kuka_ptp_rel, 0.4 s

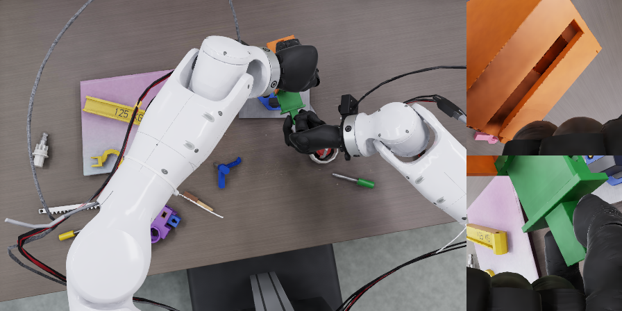R joints -52 -45 35 -86 -140 -27 -51, 485 -101 141, 43 8 -90, 14 -99 -2, 13, tips 16 -130 191, 16 -157 187, -3 -123 118, 10 -123 107, 23 -120 99. L joints 1 -84 17 -49 67 -41 25, 572 -91 250, 21 4 -98, 15 -99 -1, 52, tips -35 109 200, -30 173 200, -27 122 116, -12 121 111, 6 120 104. Camera 347 50 1167, 8 -1 -100, -16 -99 0

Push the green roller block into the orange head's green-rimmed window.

R: PTP_REL {A1 0.18, A2 -0.33, A3 -0.01, A4 0.48, A5 0.01, A6 0.04, A7 -0.08}
R: GRIP(0.0)
L: GRIP(10.0)
